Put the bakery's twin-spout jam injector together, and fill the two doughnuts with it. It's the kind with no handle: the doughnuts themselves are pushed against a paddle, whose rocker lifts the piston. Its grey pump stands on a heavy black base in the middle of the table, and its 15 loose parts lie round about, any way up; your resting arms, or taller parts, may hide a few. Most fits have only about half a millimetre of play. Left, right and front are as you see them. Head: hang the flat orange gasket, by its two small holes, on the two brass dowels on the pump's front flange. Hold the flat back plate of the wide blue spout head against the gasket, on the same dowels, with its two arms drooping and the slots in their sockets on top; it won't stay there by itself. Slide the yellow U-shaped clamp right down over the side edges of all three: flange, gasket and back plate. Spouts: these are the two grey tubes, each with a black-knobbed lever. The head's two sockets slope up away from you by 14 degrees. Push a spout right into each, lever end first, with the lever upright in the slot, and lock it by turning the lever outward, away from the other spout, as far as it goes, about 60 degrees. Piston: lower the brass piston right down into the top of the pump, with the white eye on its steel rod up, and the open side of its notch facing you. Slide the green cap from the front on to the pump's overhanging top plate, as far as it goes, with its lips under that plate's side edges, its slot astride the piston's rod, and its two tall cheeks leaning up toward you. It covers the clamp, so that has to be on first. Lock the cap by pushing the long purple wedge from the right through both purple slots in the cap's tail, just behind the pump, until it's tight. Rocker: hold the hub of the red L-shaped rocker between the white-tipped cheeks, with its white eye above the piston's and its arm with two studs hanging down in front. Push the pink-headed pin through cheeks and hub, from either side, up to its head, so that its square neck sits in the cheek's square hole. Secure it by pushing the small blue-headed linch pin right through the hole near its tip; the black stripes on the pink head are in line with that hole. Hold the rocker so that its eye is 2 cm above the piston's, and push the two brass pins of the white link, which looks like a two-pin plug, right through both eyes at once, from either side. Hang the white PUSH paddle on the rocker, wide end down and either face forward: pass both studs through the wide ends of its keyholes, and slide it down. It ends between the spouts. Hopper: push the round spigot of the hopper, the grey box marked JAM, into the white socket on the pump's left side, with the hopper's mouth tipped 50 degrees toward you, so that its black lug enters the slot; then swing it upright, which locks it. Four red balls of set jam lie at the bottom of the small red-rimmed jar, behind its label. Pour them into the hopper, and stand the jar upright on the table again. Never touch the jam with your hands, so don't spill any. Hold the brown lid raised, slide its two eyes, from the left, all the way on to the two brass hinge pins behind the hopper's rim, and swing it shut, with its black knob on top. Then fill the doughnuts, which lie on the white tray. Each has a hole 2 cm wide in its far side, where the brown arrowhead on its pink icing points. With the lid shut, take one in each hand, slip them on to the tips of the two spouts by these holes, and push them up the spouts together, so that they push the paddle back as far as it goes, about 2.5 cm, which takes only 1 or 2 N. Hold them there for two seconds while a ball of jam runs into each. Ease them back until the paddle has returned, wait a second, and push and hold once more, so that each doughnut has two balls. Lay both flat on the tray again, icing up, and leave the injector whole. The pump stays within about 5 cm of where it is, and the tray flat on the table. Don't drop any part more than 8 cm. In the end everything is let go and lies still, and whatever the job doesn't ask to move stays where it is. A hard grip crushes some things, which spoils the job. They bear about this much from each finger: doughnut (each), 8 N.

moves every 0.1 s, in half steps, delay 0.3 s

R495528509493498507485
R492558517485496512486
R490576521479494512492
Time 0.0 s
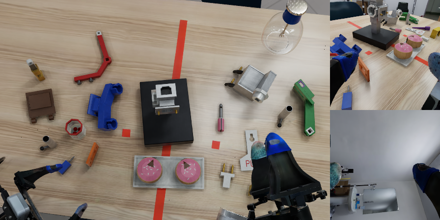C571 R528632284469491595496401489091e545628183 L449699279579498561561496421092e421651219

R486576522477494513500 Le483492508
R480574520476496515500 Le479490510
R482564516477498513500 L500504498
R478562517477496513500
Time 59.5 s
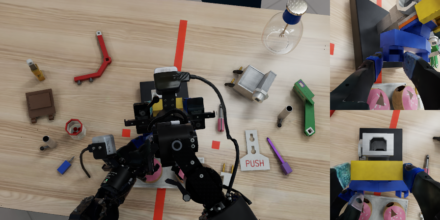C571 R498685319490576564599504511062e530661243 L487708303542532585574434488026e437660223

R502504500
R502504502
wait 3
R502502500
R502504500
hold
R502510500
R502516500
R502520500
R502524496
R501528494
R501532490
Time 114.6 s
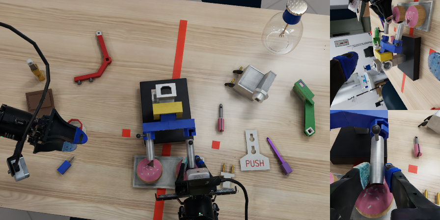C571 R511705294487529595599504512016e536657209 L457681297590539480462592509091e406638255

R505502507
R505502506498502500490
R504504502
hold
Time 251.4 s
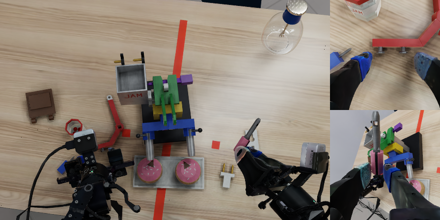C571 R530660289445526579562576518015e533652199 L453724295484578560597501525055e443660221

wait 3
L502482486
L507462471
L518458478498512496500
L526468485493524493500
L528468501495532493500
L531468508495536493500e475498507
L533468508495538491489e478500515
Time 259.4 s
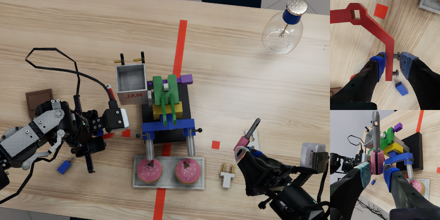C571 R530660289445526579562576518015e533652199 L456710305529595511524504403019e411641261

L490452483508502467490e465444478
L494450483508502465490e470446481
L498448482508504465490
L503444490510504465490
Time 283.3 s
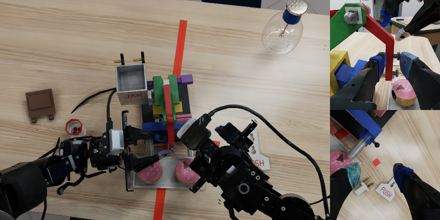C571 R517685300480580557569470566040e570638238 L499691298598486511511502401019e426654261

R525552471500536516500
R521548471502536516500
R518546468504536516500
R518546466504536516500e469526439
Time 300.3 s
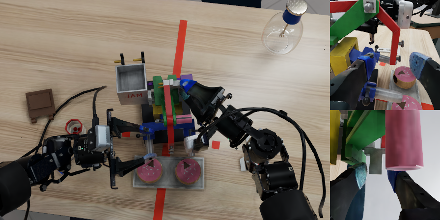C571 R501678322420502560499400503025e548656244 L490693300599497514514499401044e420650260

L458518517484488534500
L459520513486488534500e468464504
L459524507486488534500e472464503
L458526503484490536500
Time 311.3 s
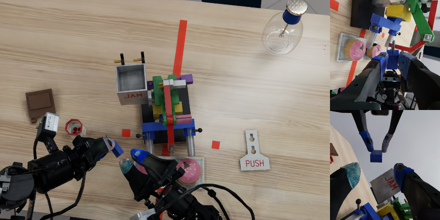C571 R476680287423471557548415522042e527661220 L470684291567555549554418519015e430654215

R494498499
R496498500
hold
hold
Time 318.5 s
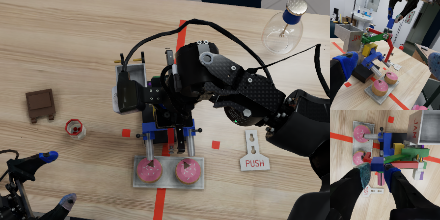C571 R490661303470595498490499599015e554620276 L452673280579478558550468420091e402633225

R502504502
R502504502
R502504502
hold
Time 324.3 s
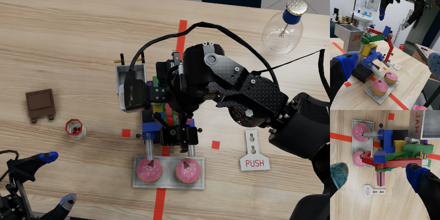C571 R493664305469595498494500600079e556622274 L452673280579478558550468420091e401632228

R547532493506532517500
R548534495506534515500
R541538491506532517500
R541542493506534517500
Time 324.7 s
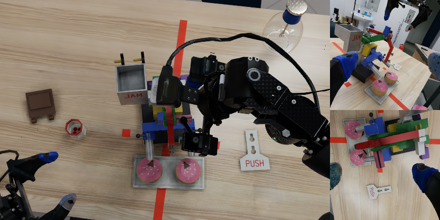C571 R504665306460591509515497599090e566623264 L452673280579478558550468420091e401632228

R541548491506534515500
R540550493508532515500e515514438
R537552492508532515500e511514442
R537554492508534515500
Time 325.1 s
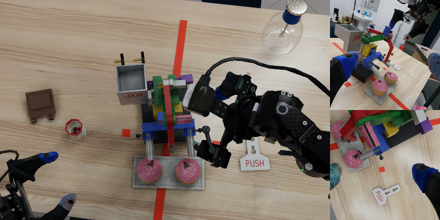C571 R514673306454585524540495592090e573626250 L452673280579478558550468420091e401632228

R541556491508534515500
R547558489508534513500
R549558484509534511500
R546558481509534511500
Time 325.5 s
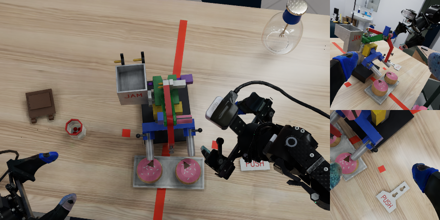C571 R521683305452577541560496580090e576628240 L452673280579478558550468420091e401632228

R546558477509534511500
R545556475509534511500
R543556469509534511500
R542552467511534509500
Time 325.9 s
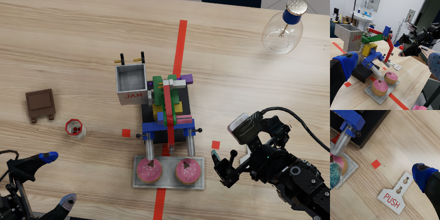C571 R531693303456569558578497562090e576629234 L452673280579478558550468420091e401632228

R536550464511534509500
R536548462511534509500
R534544462513534509500e474540465
R532540462513532505500e470540463
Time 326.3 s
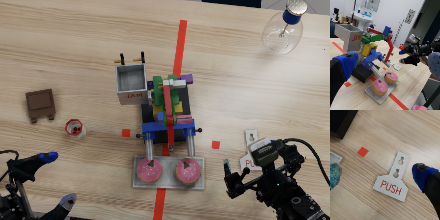C571 R541703297468560574591499541090e574632229 L452673280579478558550468420091e401632228

R523526475508522503500
R520520480506520501500
R518516484508520503500
R514522478506518503500
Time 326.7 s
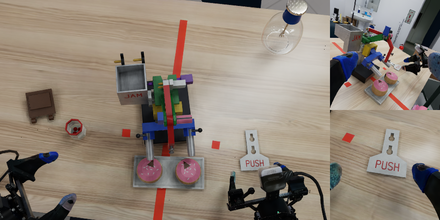C571 R547711289482552583598502520090e570639223 L452673280579478558550468420091e401632228

R512516484504514502500
R506510499502506500500
R501506512
R500506516
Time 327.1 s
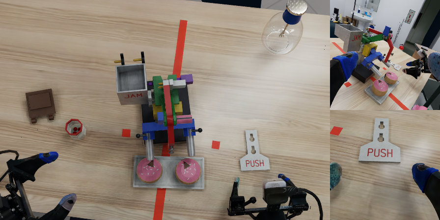C571 R550714285492548587600503508090e567643221 L452673280579478558550468420091e401632228

R498506516
R495508513
R497506510
R497504508
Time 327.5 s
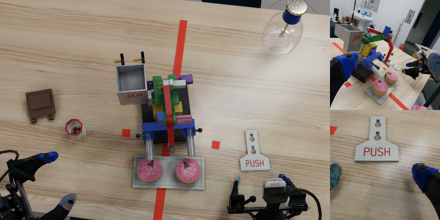C571 R550716286494547588600502506090e565644221 L452673280579478558550468420091e401632228

R499502506
R496502504
R496500504
hold
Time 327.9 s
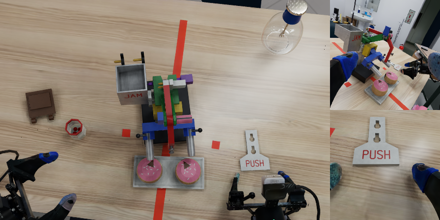C571 R550717288494547588600502505090e564646222 L452673280579478558550468420091e401632228

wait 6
R499504506
R498508514
R498508518500500502500
R500508516
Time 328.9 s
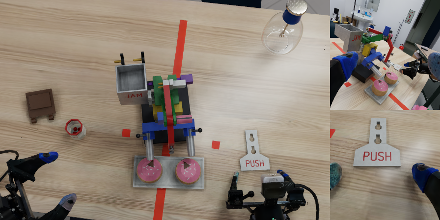C571 R550717289494547588600502506090e564646222 L452673280579478558550468420091e401632228

R501506508
R500502502
R498502500500498500464
R500502500500498500464
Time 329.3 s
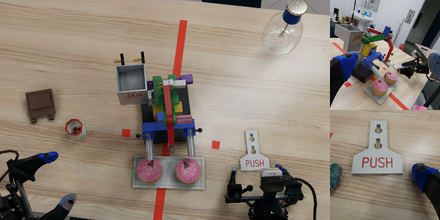C571 R550719292493547588600503506090e562648224 L452673280579478558550468420091e401632228

R500500500500500500477
R500500498500500500487
R498500498500500500487
R500500498500500500487
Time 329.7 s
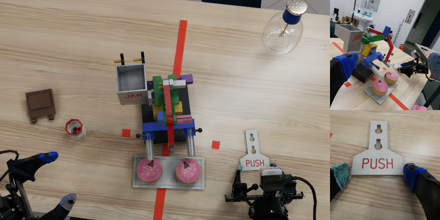C571 R550719293493547588600503506067e562648224 L452673280579478558550468420091e401632228

R502482498
R504464500
R506454499
R506452501502502498490
R500470502
R498486502
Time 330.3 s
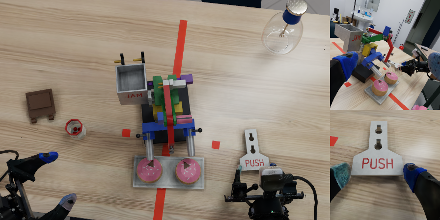C571 R549715292492547588600504507067e564645224 L452673280579478558550468420091e401632228

hold
hold
R504498502
R504498502
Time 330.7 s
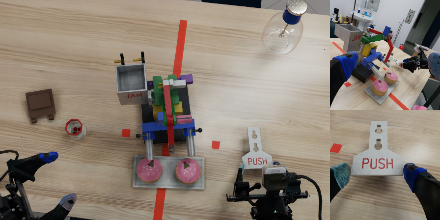C571 R549710292493546588600503507067e567642223 L452673280579478558550468420091e401632228

hold
hold
hold
hold
L526498515496506504460
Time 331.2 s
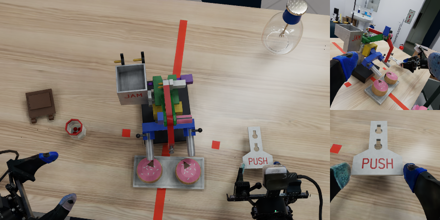C571 R549710292493546588600503506067e567642222 L452673280579478558550468420091e401632228

L550496532495510509460
L559490542495512507460
L559486542493512507460
L563482541493512509469e494502539
L563480539495514507485e497504543
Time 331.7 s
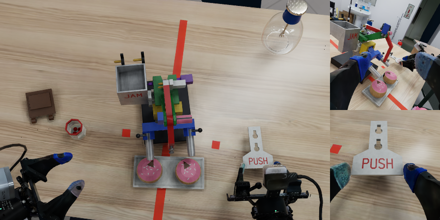C571 R550710292493546588600503506067e567642222 L458673284582484555548467419052e401632230

L562478535495516509500
L563474539495514511500
L562472535493514509500
L562470533493514509500
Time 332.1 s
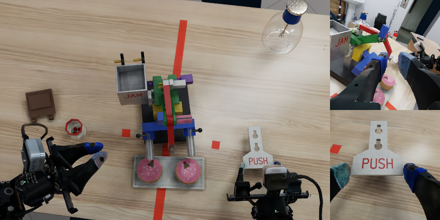C571 R550710292493546588600503506067e567642222 L470672291587493549544465417015e401634236

L566468531493516511500
L564464531493516511500e516518551
R493474507512496501490 L566460529491516509500e519518558
R485446514524492501490 L569460522489520511500
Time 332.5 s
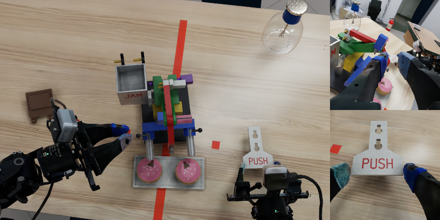C571 R550710292493546588600503506067e567642222 L482668297592505540538463416015e402637242

R483446514524490501490 L558462517493518509500
R481442512527490503490 L557462508493518509500
R479432512530488503490 L562470499487520512500
R481446510524490501490 L554470496491516507500
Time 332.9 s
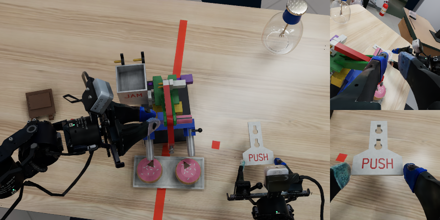C571 R548704293491538592600503509067e568641222 L494663302594517528533458415015e406640252

R481446508524492501490 L550468494491516507500
R479434508529490503490 L553472488485520512500e553522544
R483442508524490501490 L547470491491518507500e554524534
R485442506524490501490 L545466491490514503500
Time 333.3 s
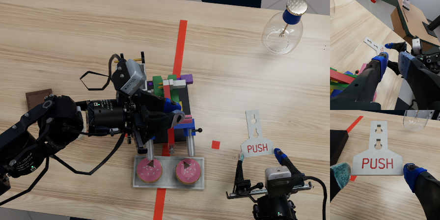C571 R545693295485521597599501516067e570639221 L504659302595527516527453416015e413643262

R481432506529490503490e501496488 L545474487487516510500
R483442506524492501490e499498488 L539474489491514507500
R484442504525492503490 L534488494496508502500e551524508
R480432502530488503490 L532502496e549532492
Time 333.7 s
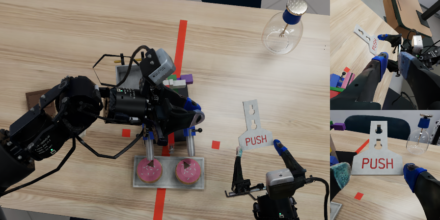C571 R542681296478503598598498522067e571637221 L511655299594535503522447418015e422646269

R482442504526490501490 L528506495
R482446502524490501490 L515506492
R482440500527490503490 L506506499
R484442502525492503490 L504506500e526524483
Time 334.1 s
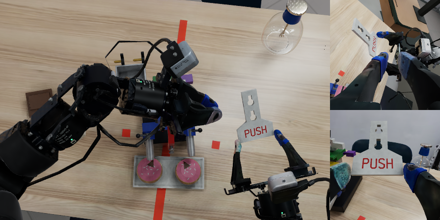C571 R539669296473485595596495527067e571636219 L518652299593537498520446418015e430649272

R488464501514494500490 L504506498e532526478
R488472497514494500490 L508500497
R485472494514494500490 L504502496
R485474494514494500490
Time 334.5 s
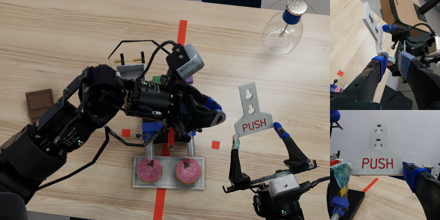C571 R537659296468471590595492531067e571636220 L519653298592538497520446418015e433651271

R487476495512494501490 L500502500e522516485
R490480497510496501490 L502504500e526518483
R490482497508496501490 L506500497
R490482497508496501490
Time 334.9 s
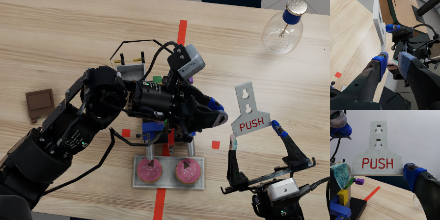C571 R535655295465464587594489533067e572635220 L519653298593538497520445419015e436653270

R490482497510496501490
R490484497510498501490e493508495
R494490499 Le515510488
R498498498 Le515508490
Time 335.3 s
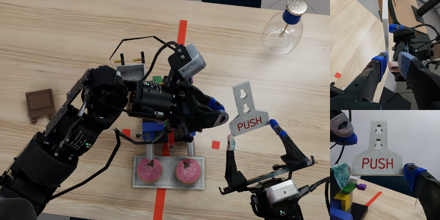C571 R533652294463460584593488535067e571636220 L520653298593537497519445419015e438655268

R496498498 L502498498
L500500500
R496500498
hold
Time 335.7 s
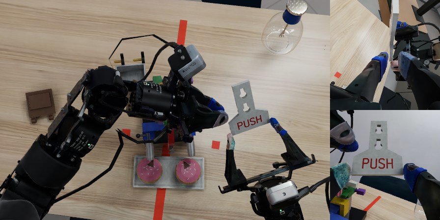C571 R533651294463457582593486534067e571636220 L520653298593537497519445419015e440656267

hold
hold
hold
L508504499
L516506498
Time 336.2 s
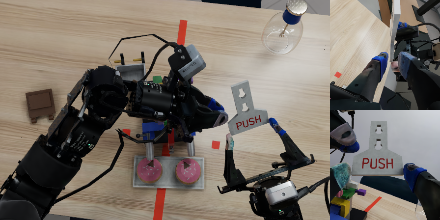C571 R532650294463457582593486535067e571636220 L520653298593537497519445419015e440656267

L518506496
L512504497
L510504499
L514506498
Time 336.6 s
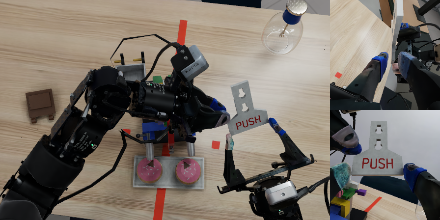C571 R532650294463457582593486535067e571636220 L521654298593538497520445419015e441656267

L516504496
L512504499
L508502499
L506502499
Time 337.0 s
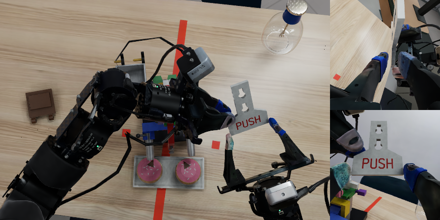C571 R532650294463457582593486535067e571636220 L523655298593538497520445419015e443656267

L504500500
L504500500500500500486
L502500500500500500486
hold
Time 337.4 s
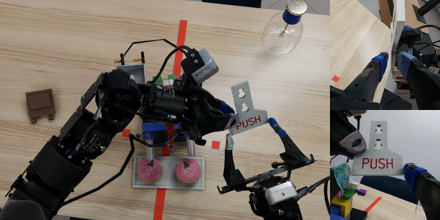C571 R532650294463457582593486535067e571636220 L524656297593538497520445419015e444656267

hold
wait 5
R500498500500500498518
R500498500500500498518
R500498500500498500513
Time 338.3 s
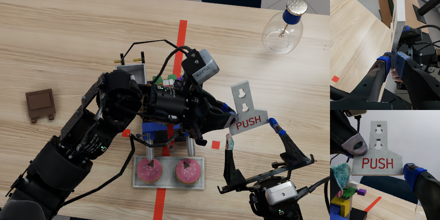C571 R532651294463457582593486535067e571636220 L525656297593538497520445419005e444656267

hold
hold
hold
hold
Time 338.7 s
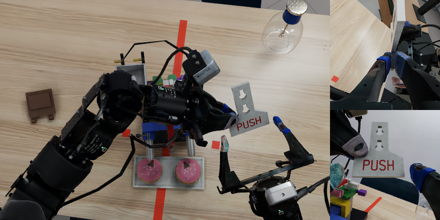C571 R532650294463457582593486535084e571636220 L525656297593538496519445419005e443656267

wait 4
R506508483500500500506 L477520497513502505496
R514516466500500500506 L453538493523502509496
R514520468 L453540495519498510496
R505528471492496497500 L454542485519500510496
R498536468488490497500 L451542473523502509496
R496538468488488497500 L450544471521502512496
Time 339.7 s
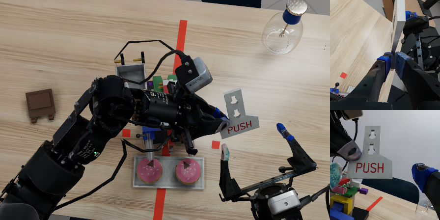C571 R533651290462456581592486536089e571636219 L520660296591541499520454414005e439657264

R492540469487484495500 L455552473517502512496
R488542465485482496500e496498486 L459558475517504510496
R488546463481482496500e496498484 L456566471517504512496
R498528480488492497500 L472544481509502507496
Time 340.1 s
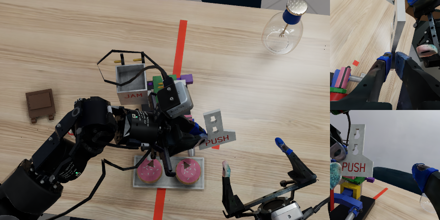C571 R533657285456461581590488542089e572634217 L511667293589546504520469407005e430657257

R496528480490490497500 L476546481507504507496
R491534471487484495500 L474556483513506509496
R490542465483482494500 L465572476513506511496e460478480
R493526477490490497500 L476548483507504507496e463476496
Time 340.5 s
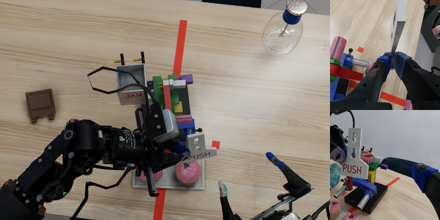C571 R531664280447470579584490553089e572633216 L505676289586550507519481404005e423656249

R495528476490490497500 L472552487507504511496
R490534467486484498500 L469560495515504508496
R490538463483482496500 L467570492513506509496
R495526476490490497500e495502491 L477552489505506507496e479482512
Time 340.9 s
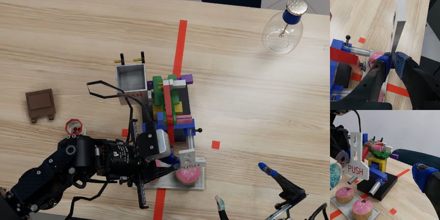C571 R529669275439478576579493561089e572633216 L500686286584553508516491402005e418654246

R497524478490490497500e495502489 L486538504507504505496e483484528
R497526474488490497500 L486532520511504507496
R493528475488488497500 L485530528511502507496
R494524479492490497500 L492522519508502503496
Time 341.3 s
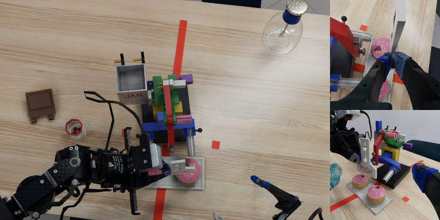C571 R528675270431485571572498570089e572633215 L496697285582556509512498401005e416652245

R494520483494492497500 L495520513506502503496
R497514488494496499500 L499514508e495490523
R497508494 L499504510e493486527
R498504496 L496498517
